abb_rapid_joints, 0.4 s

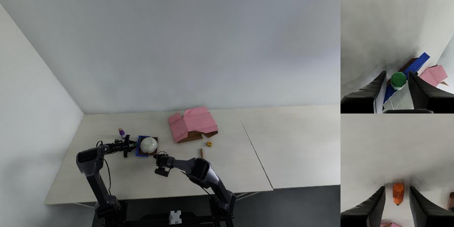R joints 61 125 -78 -30 46 -82, 294 8 17, 38 -13 -92, 33 95 0, 34. L joints 14 122 -55 -86 45 22, 412 250 27, 47 -61 -64, 73 -15 67, 32. Camera -76 10 987, 64 -4 -77, -4 -100 2
T_ROB_R: MoveAbsJ [61.1,124.6,-78.0,-30.2,46.2,-82.4], vmax, fine, tool0;
T_ROB_R: g_MoveTo 34.3;
T_ROB_L: MoveAbsJ [14.0,121.7,-55.4,-86.0,44.7,22.2], vmax, fine, tool0;
T_ROB_L: g_MoveTo 31.7;

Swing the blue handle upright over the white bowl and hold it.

T_ROB_R: MoveAbsJ [61.1,124.6,-78.0,-30.7,46.2,-81.5], vmax, fine, tool0;
T_ROB_R: g_MoveTo 25.3;
T_ROB_L: MoveAbsJ [14.0,121.9,-55.4,-86.3,44.7,22.7], vmax, fine, tool0;
T_ROB_L: g_MoveTo 21.8;
